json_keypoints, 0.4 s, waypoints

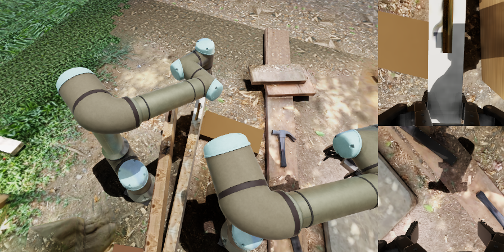R 360 -484 267, 0 0 -100, 41 91 0, 87. L 516 160 218, 5 1 -100, -25 97 0, 44. Camera -155 -88 1074, 47 23 -85, 43 -90 0
{"right": {"points": [360.2, -484.1, 387.5, 337.6, -533.1, 267.6, 381.6, -435.1, 267.4]}, "left": {"points": [510.4, 158.3, 338.3, 508.2, 190.7, 218.5, 524.0, 128.9, 218.4]}}

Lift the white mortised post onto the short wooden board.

{"right": {"points": [360.0, -483.7, 387.2, 337.6, -532.9, 267.4, 381.5, -434.7, 267.1]}, "left": {"points": [533.9, 30.7, 334.4, 537.1, 42.7, 214.5, 539.4, 19.2, 214.5]}}
